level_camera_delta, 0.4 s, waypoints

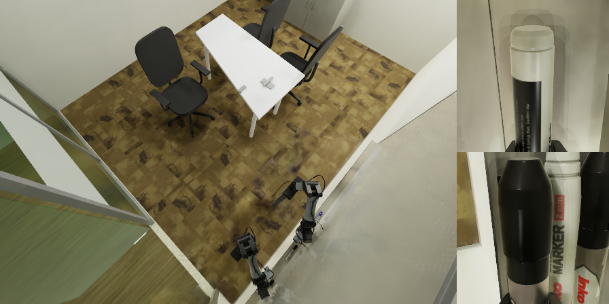R 238 1710 -250, 29 93 -24, 66 -37 -65, 16. L 568 1709 61, 25 93 -27, -65 37 66, 15. Camera 1735, 0 92 40, 100 0 0

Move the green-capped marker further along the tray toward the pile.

R500500500500500500495 L500506501501500500495
